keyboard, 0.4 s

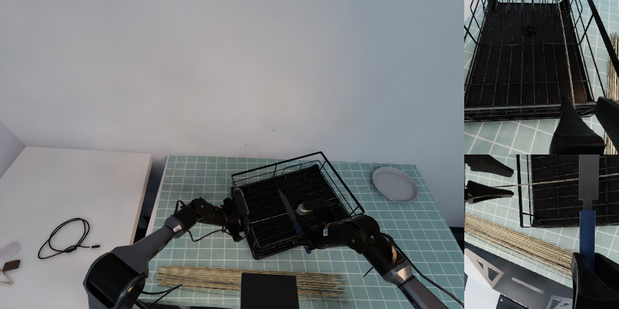R 210 699 253, -29 93 25, 94 23 25, 15. L 52 766 336, 71 69 16, 25 -3 -97, 30. Camera 925, 0 77 63, 100 0 0

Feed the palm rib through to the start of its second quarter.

R> x15 L> d29 f24 w6 k1 j2 z4
